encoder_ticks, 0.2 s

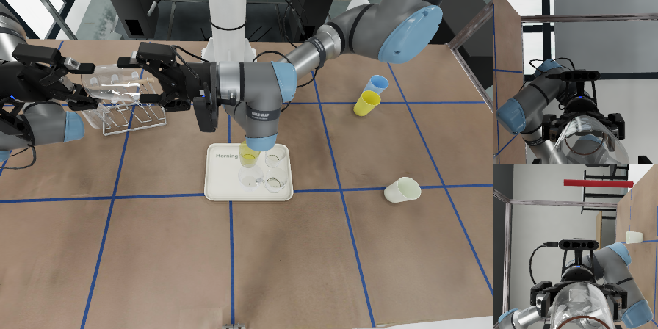R joints 58 -64 75 49 127 136, 480 -251 390, 1 100 0, 0 0 -100, 62. L joints -35 -156 -50 -205 -114 -115, 482 -194 391, -1 -100 0, 0 0 100, 88. Camera 807 4 704, -41 7 -91, 6 100 5
2707,1316,2901,2608,3494,3597,62,1644,273,1477,-289,751,740,88

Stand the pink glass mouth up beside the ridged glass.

2704,1319,2902,2604,3493,3595,21,1646,267,1485,-291,752,742,88
